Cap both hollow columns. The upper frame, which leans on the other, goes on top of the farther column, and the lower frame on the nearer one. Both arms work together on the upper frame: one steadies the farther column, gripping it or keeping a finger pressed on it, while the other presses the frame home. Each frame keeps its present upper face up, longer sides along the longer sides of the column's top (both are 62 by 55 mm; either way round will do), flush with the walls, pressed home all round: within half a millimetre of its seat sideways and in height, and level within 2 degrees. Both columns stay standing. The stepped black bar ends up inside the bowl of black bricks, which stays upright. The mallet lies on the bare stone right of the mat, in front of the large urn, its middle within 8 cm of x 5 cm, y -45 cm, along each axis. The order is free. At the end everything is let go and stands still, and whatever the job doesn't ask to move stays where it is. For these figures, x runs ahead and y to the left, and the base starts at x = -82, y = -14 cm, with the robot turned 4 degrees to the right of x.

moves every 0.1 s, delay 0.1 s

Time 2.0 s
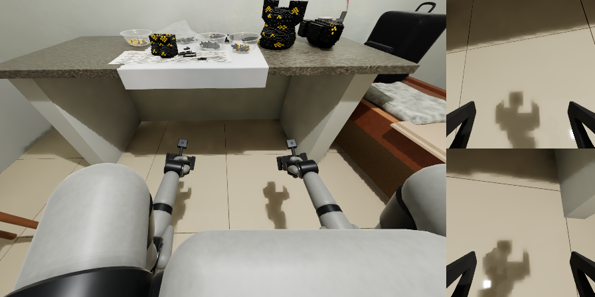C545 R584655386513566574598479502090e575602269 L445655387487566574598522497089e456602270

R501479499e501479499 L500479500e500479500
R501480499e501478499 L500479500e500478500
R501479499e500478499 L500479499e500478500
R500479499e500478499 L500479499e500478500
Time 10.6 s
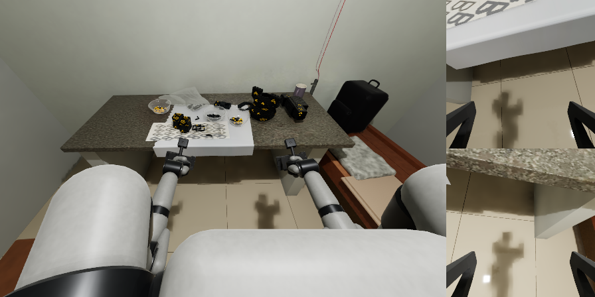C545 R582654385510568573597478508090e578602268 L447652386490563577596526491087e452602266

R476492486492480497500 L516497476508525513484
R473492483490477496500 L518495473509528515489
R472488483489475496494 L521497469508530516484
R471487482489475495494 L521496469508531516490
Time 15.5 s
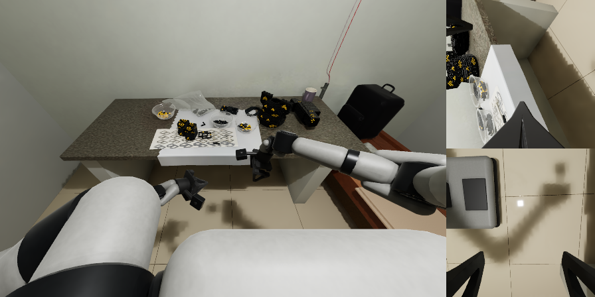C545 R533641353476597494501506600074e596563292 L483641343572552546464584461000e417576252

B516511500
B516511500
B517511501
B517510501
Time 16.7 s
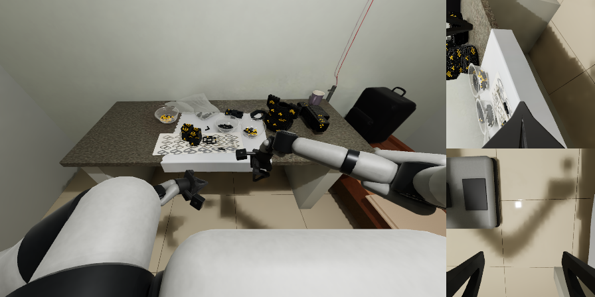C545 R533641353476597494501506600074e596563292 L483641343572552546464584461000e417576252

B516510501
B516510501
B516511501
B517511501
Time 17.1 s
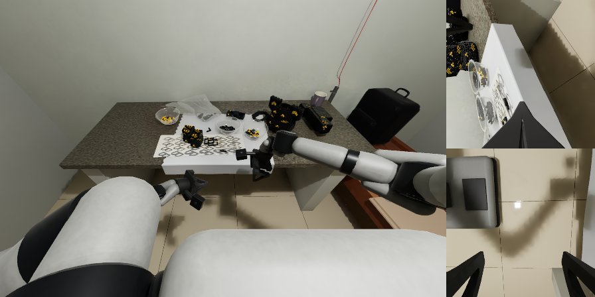C545 R533641353476597494501506600074e596563292 L483641343572552546464584461000e417576253

B517511501
B517511501
B516510501
B516510500
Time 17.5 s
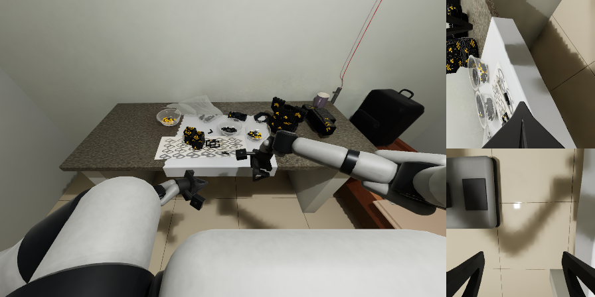C545 R533641353476597494501506600074e597563292 L483641343572552546464584461000e417576252

B516510500
B516511501
B516511501
B516511501
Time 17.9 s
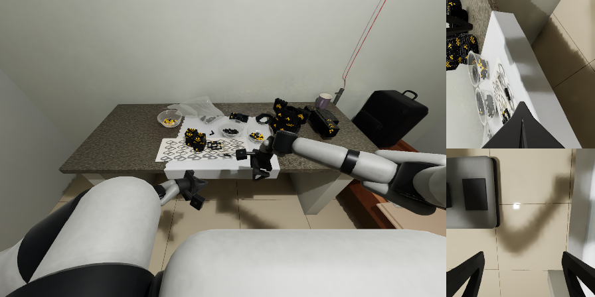C545 R533641353476597494501506600074e596563292 L483641343572552546464584461000e417576252

B516511501
B516510501
B517510501
B517510500
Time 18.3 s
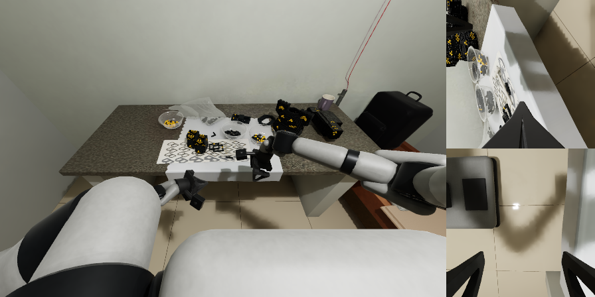C545 R533641353476597494501506600074e596563292 L483641343572552546464584461000e417576253

B517511501
B516511501
B516511501
B516511501
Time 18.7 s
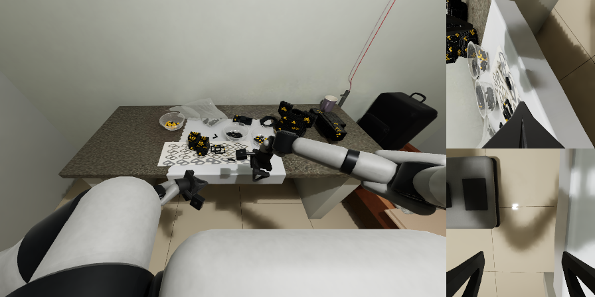C545 R533641353476597494501506600074e597563292 L483641343572552546464584461000e417576253

B516510501
B516510500
B516510500
B516511501
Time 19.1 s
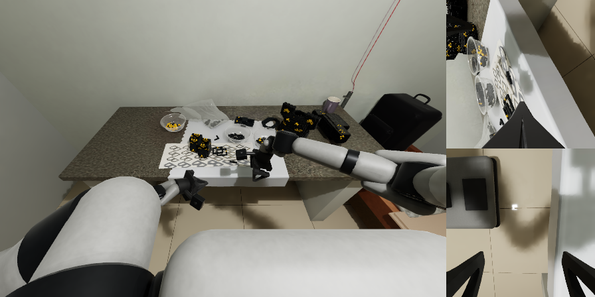C545 R533641353476597494501506600074e596563292 L483641343572552546464584461000e417576252

B517511501
B517511501
B517511501
B516510501
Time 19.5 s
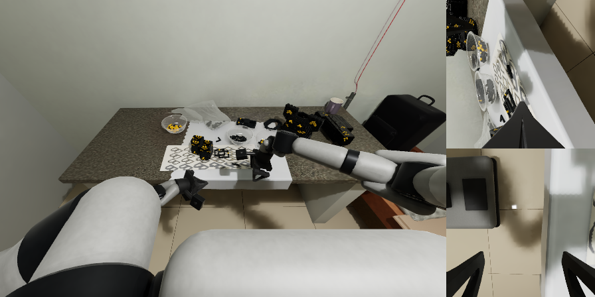C545 R533641353476597494501506600074e596563292 L483641343572552546464584461000e417576252

B516510501
B516510500
B516511500
B516511501
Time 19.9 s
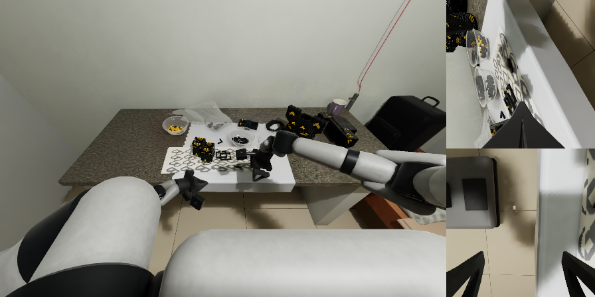C545 R533641353476597494501506600074e596563292 L483641343572552546464584461000e417576252

B516511501
B516511501
B516510501
B517510501
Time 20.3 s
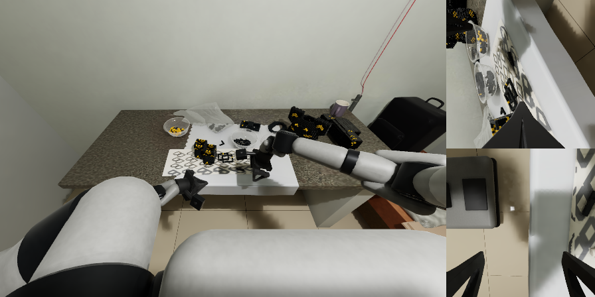C545 R533641353476597494501506600074e596563292 L483641343572552546464584461000e417576253

B517510501
B517511501
B516511501
B516511501
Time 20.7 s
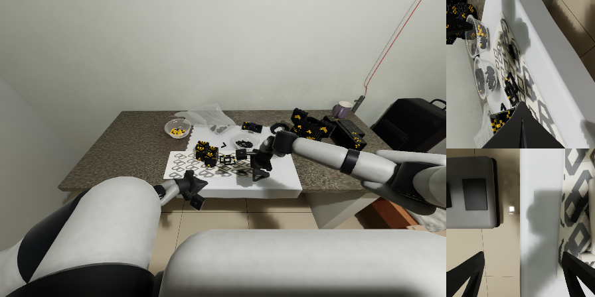C545 R533641353476597494501506600074e597563292 L483641343572552546464584461000e417576252

B516511500
B516510500
B516510501
B516510501
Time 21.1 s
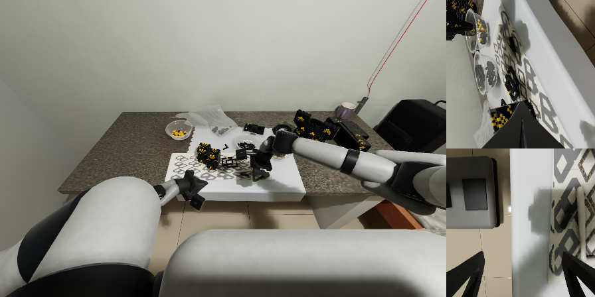C545 R533641353476597494501506600074e596563292 L483641343572552546464584461000e417576252

B516511501
B516511501
B517511501
B517511501
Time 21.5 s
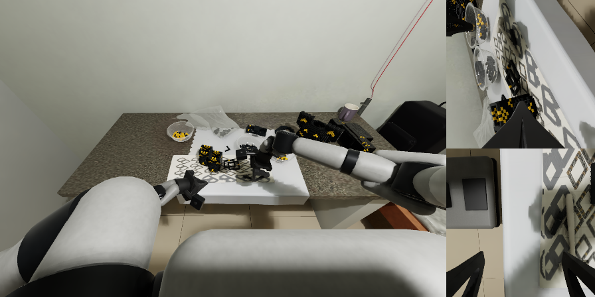C545 R533641353476597494501506600074e597563292 L483641343572552546464584461000e417576253

B517510500
B516510500
B516510501
B516511501
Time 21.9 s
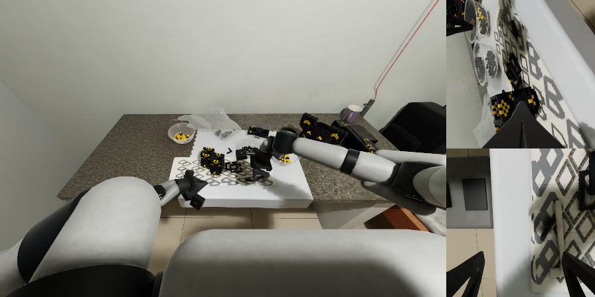C545 R533641353476597494501506600074e596563292 L483641343572552546464584461000e417576252

B516511501
B516511501
B516511501
B516510501
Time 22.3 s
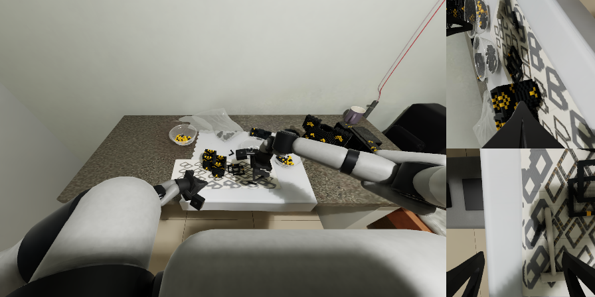C545 R533641353476597494501506600074e597563292 L483641343572552546464584461000e417576253

B517510500
B517510501
B517511501
B516511501
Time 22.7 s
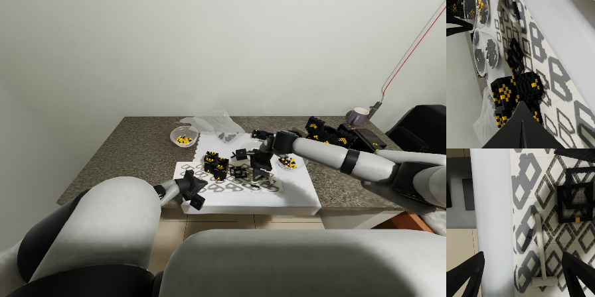C545 R533641353476597494501506600074e596563292 L483641343572552546464584461000e417576252

B516511501
B516511501
B516510500
B516510501
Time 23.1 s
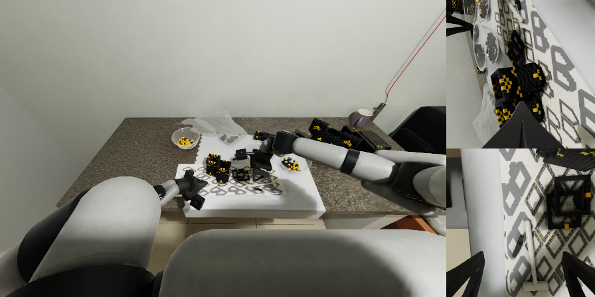C545 R533641353476597494501506600074e596563292 L483641343572552546464584461000e417576252

B516510501
B516511501
B516511501
B517511500
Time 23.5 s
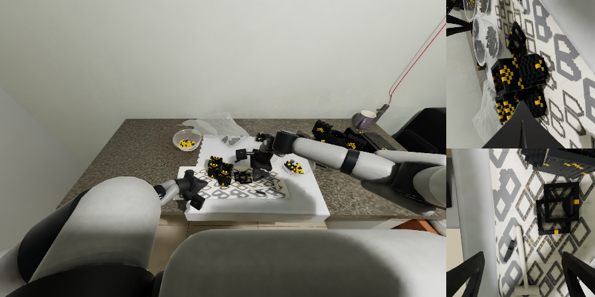C545 R533641353476597494501506600074e596563292 L483641343572552546464584461000e417576253

B517511500
B517510501
B516510501
B512508501
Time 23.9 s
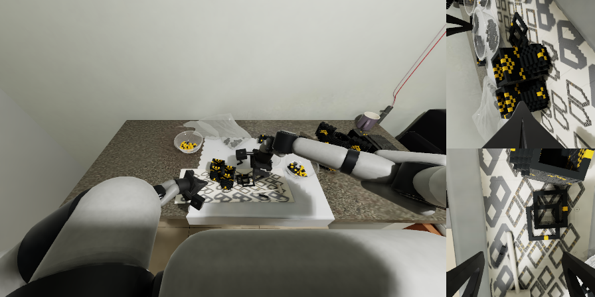C545 R533641353476597494501506600074e597563292 L483641343572552546464584461000e417576252

B508505500
B504503500
hold
hold
